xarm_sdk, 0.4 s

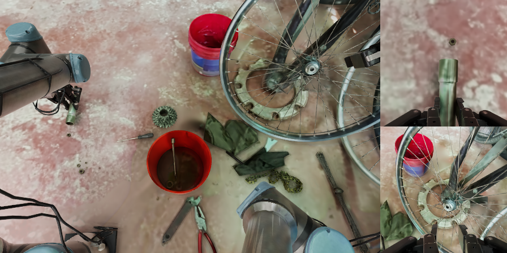R 379 -375 428, 47 0 -88, 31 -93 17, 34. L 526 430 33, -17 1 -99, -3 100 2, 26. Camera 78 5 765, 42 -4 -91, -5 -100 2
right.set_servo_cartesian([379.0, -374.6, 427.7, 168.9, -26.1, 23.5])
right.set_gripper_position(328)
left.set_servo_cartesian([525.8, 429.7, 32.8, 179.0, -9.9, -178.0])
left.set_gripper_position(254)

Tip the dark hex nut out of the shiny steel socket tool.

right.set_servo_cartesian([379.1, -374.6, 427.7, 168.9, -26.1, 23.5])
right.set_gripper_position(334)
left.set_servo_cartesian([526.8, 428.8, 28.0, 180.2, -11.7, -179.8])
left.set_gripper_position(1)
